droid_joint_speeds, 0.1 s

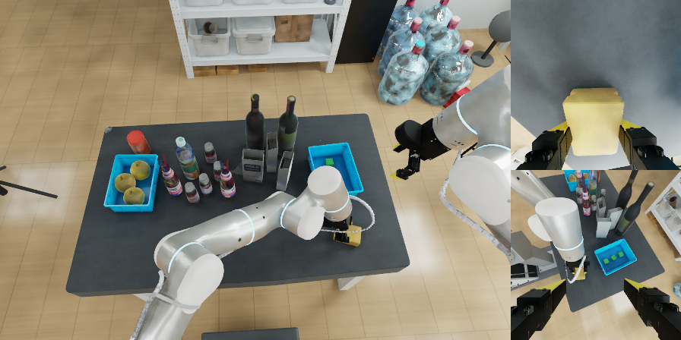R joints 41 0 -16 99 -30 1 -44, 557 -436 407, 12 32 -94, 94 -33 0, 84. L joints -35 -94 10 60 5 44 -113, 487 -375 31, -11 -33 -94, 95 -31 0, 54. Camera 95 -17 1204, 50 -2 -87, -4 -100 0

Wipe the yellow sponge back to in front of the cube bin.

[0.00, 0.00, 0.00, 0.00, 0.00, 0.00, 0.00, 0.00, 0.00, 0.00, 0.00, -0.01, 0.00, -0.01, 0.00, 0.86]
